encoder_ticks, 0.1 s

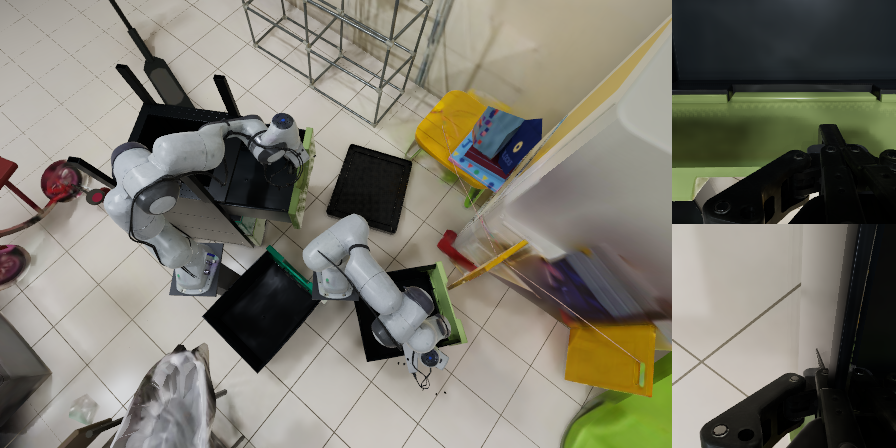R joints -141 76 12 -98 20 177 -81, -344 -750 197, 8 -20 -98, 98 21 4, 5. L joints -41 7 -9 -123 3 132 44, 362 -122 674, 2 0 -100, 99 -12 2, 0. Camera -313 -311 1944, 32 1 -95, 3 -100 0
449,2913,2183,936,2276,4064,1122,5,1580,2129,1947,643,2077,3549,2548,0

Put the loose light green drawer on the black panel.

496,2863,2148,972,2257,3932,1144,0,1584,2086,1946,667,2055,3473,2565,0
